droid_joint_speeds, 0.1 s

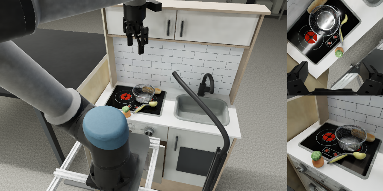R joints -204 -116 118 -92 -89 21, 334 4 309, 1 2 -100, -71 -70 -2, 74. Camera -345 -182 632, 77 17 -62, 22 -98 0

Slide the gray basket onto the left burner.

[-0.10, -0.04, 0.65, -0.87, 0.13, 0.93, 0.55]
